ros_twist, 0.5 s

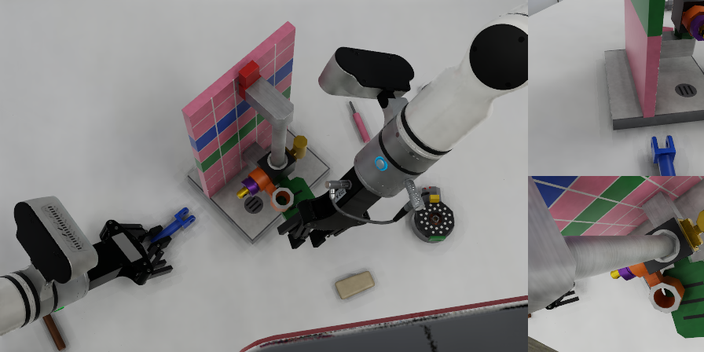R 285 -27 122, -17 49 -86, 5 -86 -50, 23. L 340 159 21, 40 -65 -65, -85 -52 0, 11. Camera 100 55 831, 35 -6 -93, -16 -99 0

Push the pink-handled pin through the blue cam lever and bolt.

right_twist: {linear: {x: 0.038, y: -0.037, z: -0.011}, angular: {x: -0.14, y: -0.14, z: -0.01}}
right_gripper: {position: 0.022}
left_twist: {linear: {x: 0.000, y: -0.001, z: 0.024}, angular: {x: 0.00, y: 0.00, z: 0.00}}
left_gripper: {position: 0.000}
